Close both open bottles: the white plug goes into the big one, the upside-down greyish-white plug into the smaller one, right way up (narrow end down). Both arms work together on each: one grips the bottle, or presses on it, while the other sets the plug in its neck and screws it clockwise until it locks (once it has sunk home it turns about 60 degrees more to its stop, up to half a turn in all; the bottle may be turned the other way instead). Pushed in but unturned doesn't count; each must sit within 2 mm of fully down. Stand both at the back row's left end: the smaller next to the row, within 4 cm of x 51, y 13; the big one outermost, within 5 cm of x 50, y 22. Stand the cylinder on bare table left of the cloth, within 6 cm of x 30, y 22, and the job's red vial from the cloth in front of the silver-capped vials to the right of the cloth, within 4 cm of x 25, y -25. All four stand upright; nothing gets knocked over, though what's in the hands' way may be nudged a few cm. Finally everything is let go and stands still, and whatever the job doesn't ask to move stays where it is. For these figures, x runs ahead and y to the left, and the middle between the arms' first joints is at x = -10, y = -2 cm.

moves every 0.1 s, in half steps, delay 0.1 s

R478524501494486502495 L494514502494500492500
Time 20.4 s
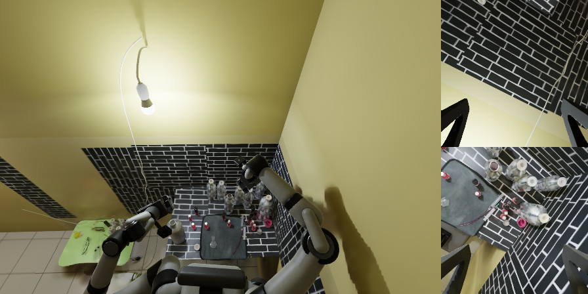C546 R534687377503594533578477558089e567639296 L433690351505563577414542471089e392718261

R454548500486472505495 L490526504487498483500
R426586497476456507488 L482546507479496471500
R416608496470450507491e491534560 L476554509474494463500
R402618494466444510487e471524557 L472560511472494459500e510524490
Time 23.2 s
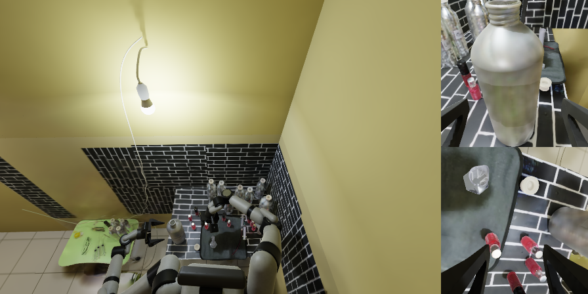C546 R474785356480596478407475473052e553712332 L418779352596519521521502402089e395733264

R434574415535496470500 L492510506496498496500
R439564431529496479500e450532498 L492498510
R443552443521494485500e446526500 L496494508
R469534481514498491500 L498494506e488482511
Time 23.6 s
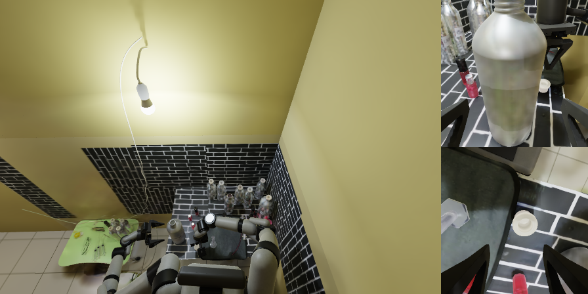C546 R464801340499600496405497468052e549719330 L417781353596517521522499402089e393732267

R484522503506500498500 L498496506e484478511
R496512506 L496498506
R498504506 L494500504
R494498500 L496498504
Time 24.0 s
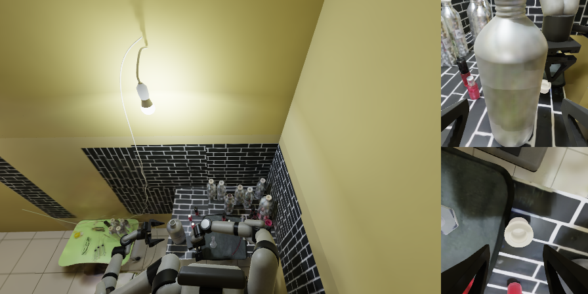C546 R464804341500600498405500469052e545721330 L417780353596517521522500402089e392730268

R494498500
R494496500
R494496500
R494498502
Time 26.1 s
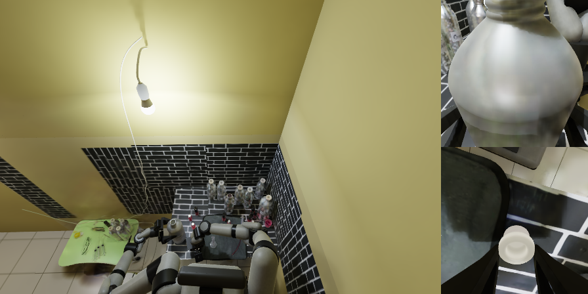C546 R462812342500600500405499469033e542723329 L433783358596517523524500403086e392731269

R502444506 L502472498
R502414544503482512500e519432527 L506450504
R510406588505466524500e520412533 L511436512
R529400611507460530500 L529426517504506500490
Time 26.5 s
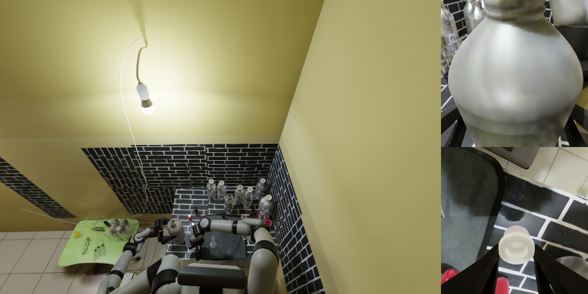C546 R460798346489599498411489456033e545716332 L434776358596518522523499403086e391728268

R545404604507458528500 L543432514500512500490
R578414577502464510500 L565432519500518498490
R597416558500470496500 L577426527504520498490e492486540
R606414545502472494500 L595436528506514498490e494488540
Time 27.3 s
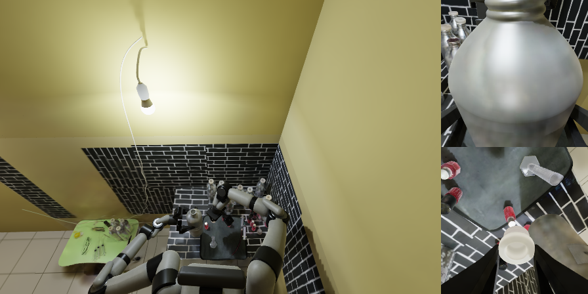C546 R493762366486599492439485422033e559685332 L468763362598520508509495401086e389724279

R573378511511500483500 L613466525510498496490
R558392505511502485500e504382460 L605482527510498496490
R546410504509500486500e494396460 L597502526508500496490
R518438505508500490500 L571524525504500494490
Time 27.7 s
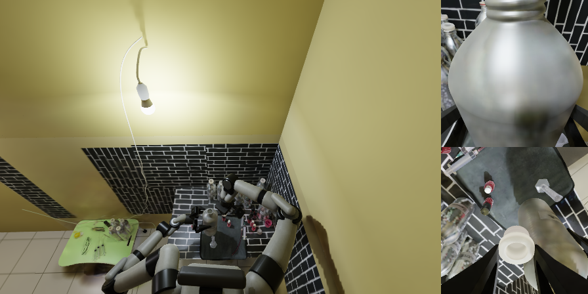C546 R505742366497600496439495421033e561668326 L490764365598520508509497400086e396734284

R494458510508500496500 L549534526506498496490
R484484505 L531530523506500498490
R476496503e466476502 L525520515506502494490
R472500503e462474502 L519504511506502494490
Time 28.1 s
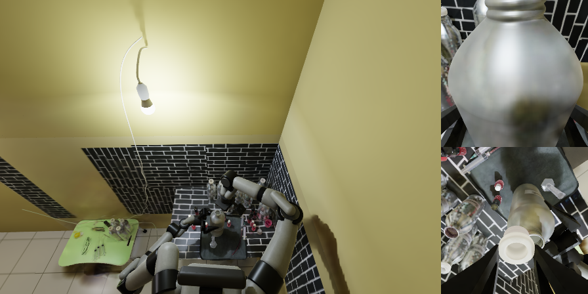C546 R505739367500600498438498421033e558660324 L496775367598520509510497401086e404742286

R466492508 L513500511506500496490
R464492510 L510490508506502496490
R468498503 L508482506506502496490
R472498505e466484502 L508480504506502496490
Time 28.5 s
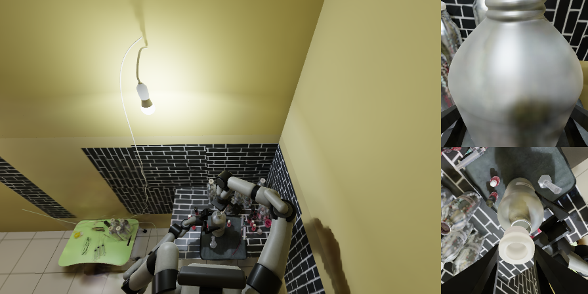C546 R499738368499600498439498421033e552658325 L497777368597520510511497401086e407744286

R474498505e466482500 L506480504506502496490
R480492505 L506480504506502496490
R486492503 L506480504506502496490
R494494502 L506484504
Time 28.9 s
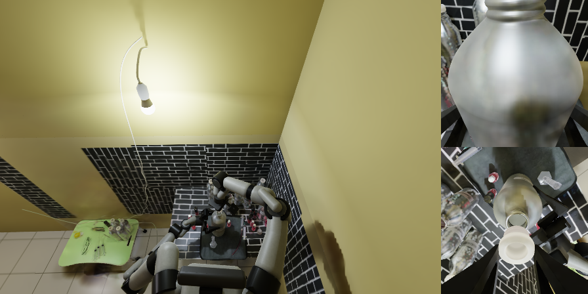C546 R497739369500600499439500421033e549656325 L497776369598519510511498401086e407744287

R494494500 L504488502
R494494500 L504492500
R496496500 L502496500
R496498502
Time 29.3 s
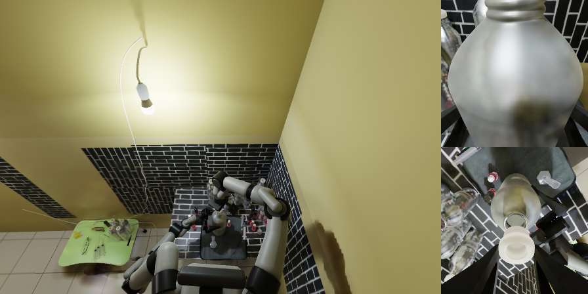C546 R496739369500600499439499421033e548656325 L498775369598518510510499401086e407744287

hold
hold
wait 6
R502510498
R504520498
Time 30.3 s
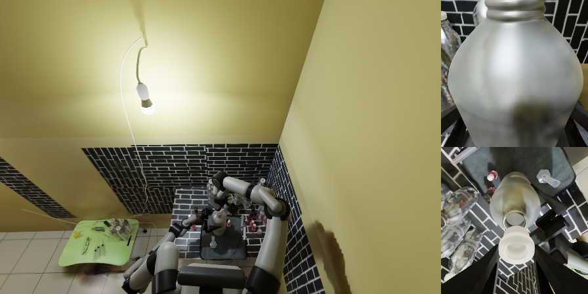C546 R496738369499600500439499421033e549656325 L498775369598518510510499400086e407745287

R506528498
R508534498
R506534496e490504502
R504530498e488500503
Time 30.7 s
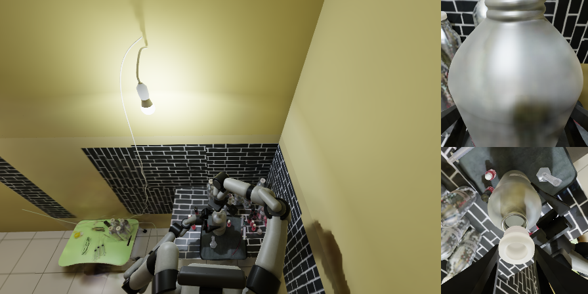C546 R495744369498600499438498422033e548657326 L498775369598518510510499400086e407745287

R508518494
R510506498
R512506503
R510506510
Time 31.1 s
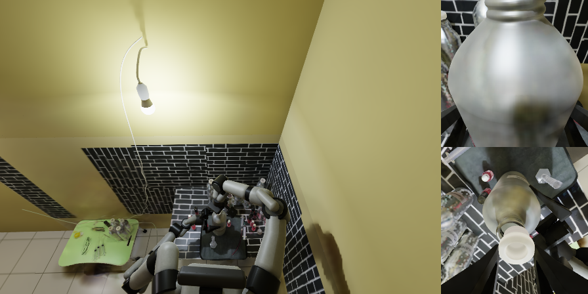C546 R495745369498600500439499421033e547658326 L498775369598518510510499400086e407745287

R502506508
R494506504
R494506492
R499508486
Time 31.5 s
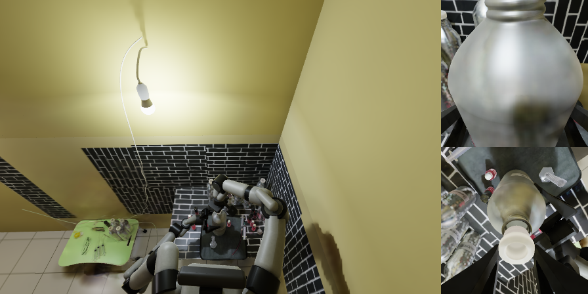C546 R495746370499600500438499421033e547658326 L498775369598518510510499400086e407745287

R508510492
R512514495
R512526499e496508504
R510538498e494512506
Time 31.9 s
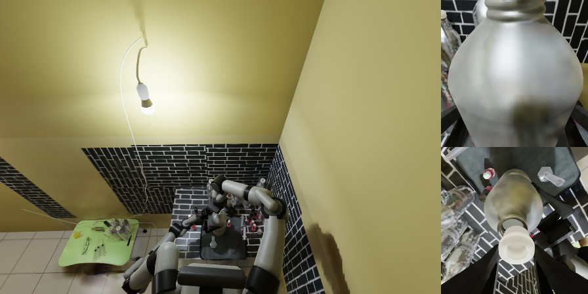C546 R494746369498600500438499421033e546657326 L497776369598519510510499401086e407745287

R512532495498516496500 L502494500500496498490
R512522497498528496500 L504486502502494496490
R514516499500546494500 L506480504504488496490
R512514499500558494500 L504480508504484498490
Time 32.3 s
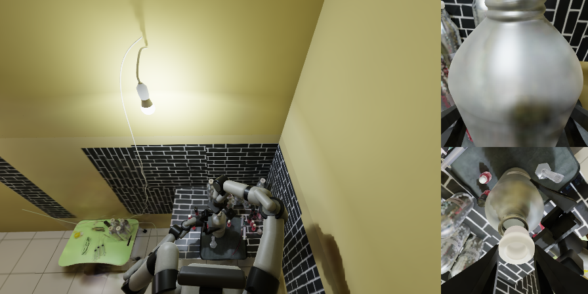C546 R495748370497600500424498435033e545656325 L497778368597520513514496401086e407745285

R512514497500564494500 L504480506506484498490
R512514497500562496500 L502480506506484498490
R514514495500562496500 L502480504506484498490
R516514491498562496500 L504482504504484498490
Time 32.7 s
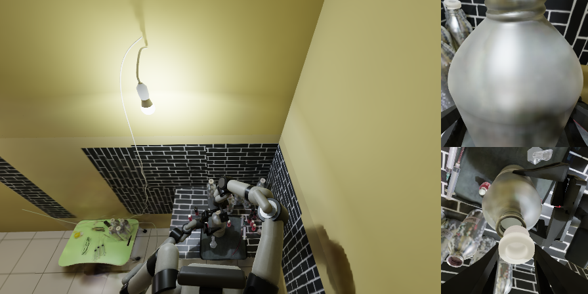C546 R494748371497600502403497477033e543651322 L497778368595520525526497404086e406745281

R518516489496562494500 L504482504504484498490
R517516487496564496500 L502484506506482498490
R517516485494564496500 L500486506506482500490
R519516481494562496500 L500484504504484500490
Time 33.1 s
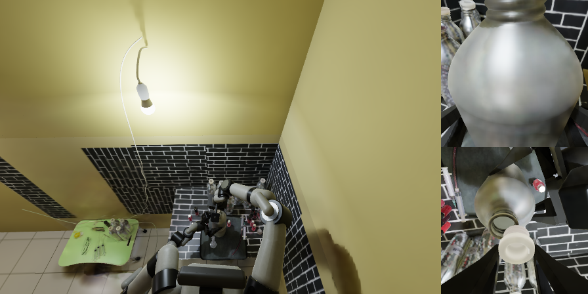C546 R494748372497600503403496524033e544648318 L498777368591519536537497407086e407746277

R519518483494562496500 L500486506504482500490
R519518479494562496500 L498486506506482500490
R519520479492562496500 L498488506506482500490
R519518477492562496500 L500486506504482500490e500500492
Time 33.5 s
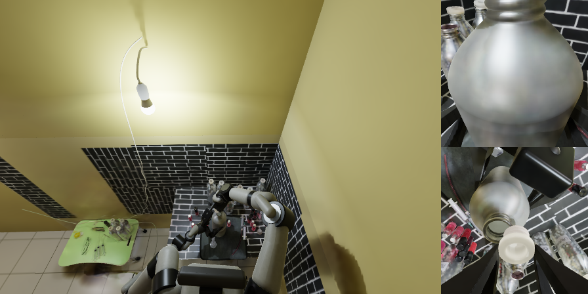C546 R494748373497600504424495564033e544646316 L498777368586520546547497412086e408747274

R517518479492564496500 L500486506504482498490e500498496
R511516477492562496500 L500484506506484500490
R507518480494562498500 L496486508506482500490
R505520478494562498500 L500488506504482500490
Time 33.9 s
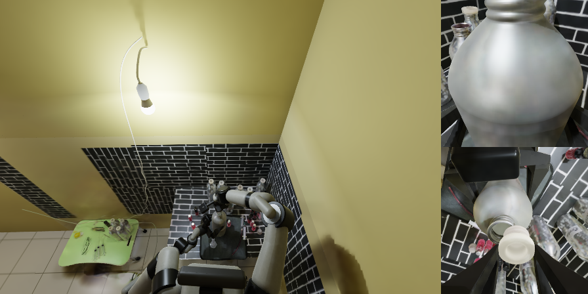C546 R496747373499600504462496593033e544646317 L497777369580520556557498418086e409748272

R503522478494560500500 L502490504504482500490
R501520478492560500500 L500488504504482500490
R501520480492562500500e491520522 L500488504504482500490e502500500
R503520482494562500500 L500488504504482500490e500500504
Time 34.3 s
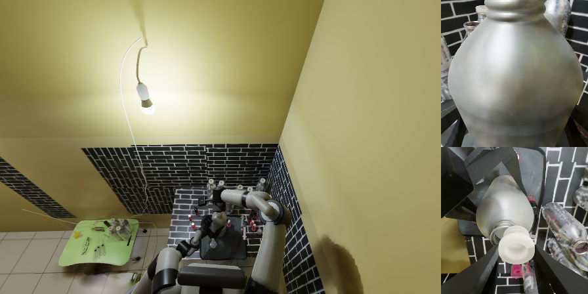C546 R496748372499600504508497600033e543648319 L497777369573520566567497426086e411749269

R505518484494556498500 L498486506506484500490
R501516486494552500500 L496486508506484500490
R501516486496542500500 L500484504506488500490
R505518486496534498500 L502486502504490500490e504502500
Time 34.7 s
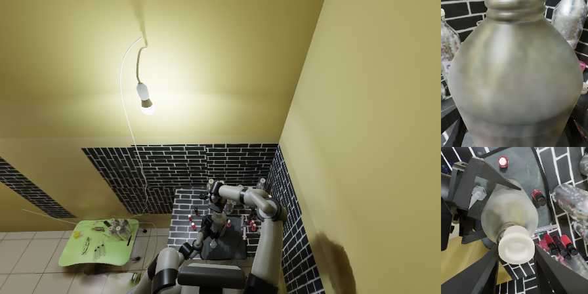C546 R496748371499600503545498589033e542651323 L497777369566520572574497433086e412750269

R506516490496518498500 L502486504504494502490e500500504
R506516490494504498500 L502484504506498502490
R506516490 L502486504506500502490
R503516488 L500486504506500500490
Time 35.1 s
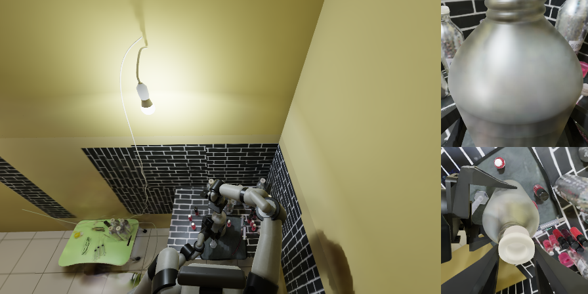C546 R496748371499600503552498585033e541652323 L497777369564521574576497435086e412750269

R501516488 L500484504506500500490
R501516488 L502486504
R501516488 L502486504
R501516488 L502486502
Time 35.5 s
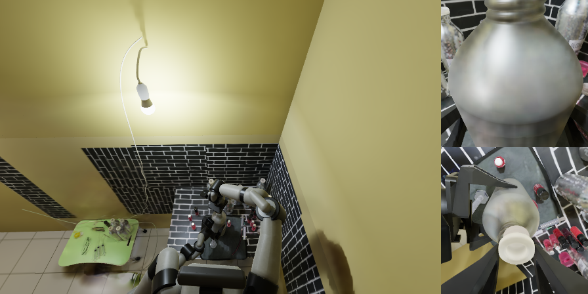C546 R496748371500600502552498585033e541652323 L497777369564521574576498435086e412750269

R501516488 L502488502
R501516488 L502488502
R503518488 L502488502
R505518486 L502490502
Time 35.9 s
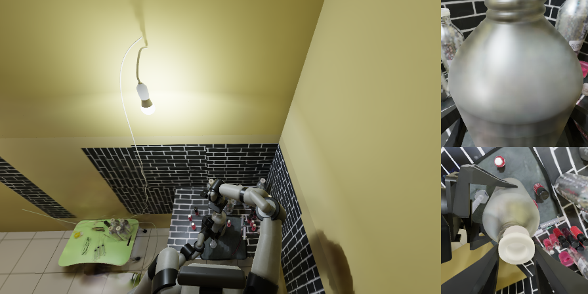C546 R496747371500600502552498585033e541652323 L497777370564520574576499435086e412750269

R503518486 L502490502
R505518488 L500490502
R506518490 L500492502
R505518488 L500492502
R505520488 L500494502
R505520488 L500494502
R505520488 L500494502
R505520488 L500496502
R505520488 L500494502
R506520490 L500494502
R506520490 L500494502
R505520488 L500496502
R503522486 L500496502
R505520488 L500496500
R504502490 L500496502
R502486492 L500496502
R504476492
R504474494 L498512500
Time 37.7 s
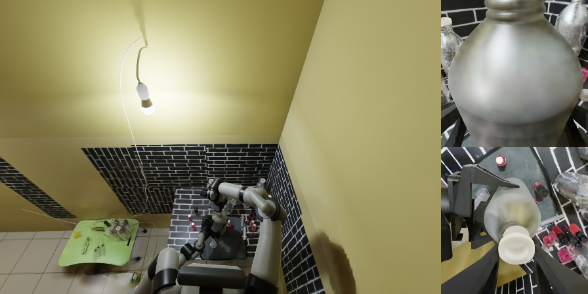C546 R496743371500600502552499585033e541650322 L498772370564515575576499435086e412750269

R504482492498478500500 L496524496494506506490
R502488492498456500500 L496534492492514506490
R502494492498430500500 L494538492492522506490
R504494498498414502500 L492540492490524508490e463470532
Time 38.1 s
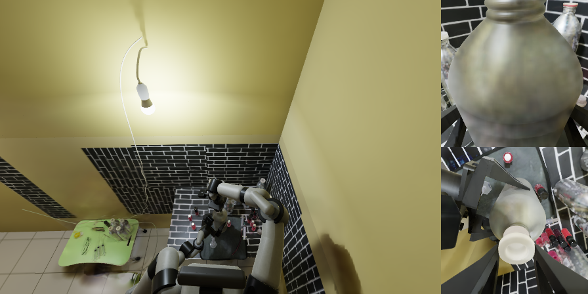C546 R495740370500600501524499597033e543647319 L499770371571513569570499428086e410748272

R508498494498408500500 L490544492490526510490e462466536
R512500495500408498500 L490546490490526508490
R512502495500408498500 L490548490490526508490
R510502494498408498500 L486550493488524509490
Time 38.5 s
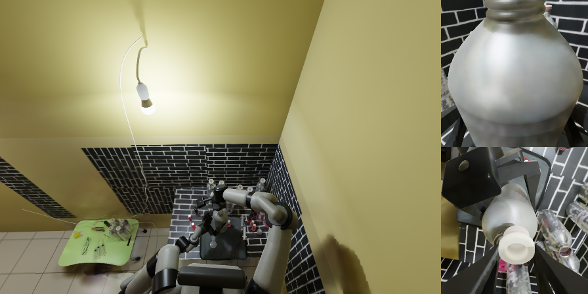C546 R494739370498600502457498590033e548644314 L500769370584512554554501416086e405744278

R512504493498408496500 L482550497488524511490
R512502497500408498500 L482550497488524511490
R516506501500410498500 L480550497488522511490
R516506501498412498500 L478550497488522509490
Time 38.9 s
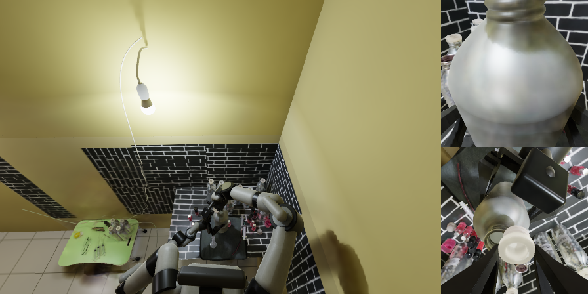C546 R494740369498600501410498543033e551646315 L500769369592513536536502407086e403742283

R510506502498408498500 L480548497488522509490
R506508502500408498500 L480548501488522509490
R502512496500406500500 L480544503488518507490
R500512494498406500500 L480542503488514507490
